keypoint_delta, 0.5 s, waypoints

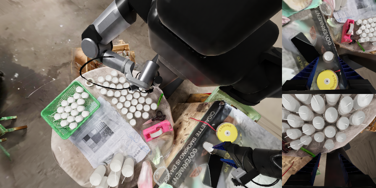R 47 770 134, 0 100 0, -33 0 94, 61. L 380 567 -243, -40 88 -25, -53 0 85, 66. Camera 869, 0 100 9, 100 0 0

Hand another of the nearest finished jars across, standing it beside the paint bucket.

R498545500499499503502499495 L500500500497500505502500497
